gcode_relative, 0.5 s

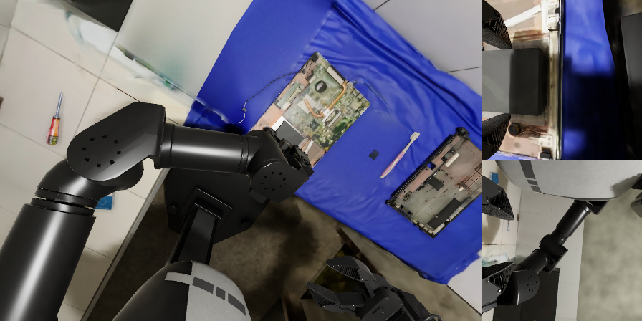R 248 -145 367, -6 100 6, 100 5 8, 59. L 413 -28 18, 17 -2 -98, 13 99 0, 85. Camera 433 153 709, -21 -14 -97, 54 -84 0

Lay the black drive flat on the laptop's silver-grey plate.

T1 G91 G1 X0.0 Y0.0 Z0.0 A0.0 B0.0 C0.0 S59.7
T2 G91 G1 X0.0 Y0.0 Z0.0 A0.0 B0.0 C0.0 S92.4
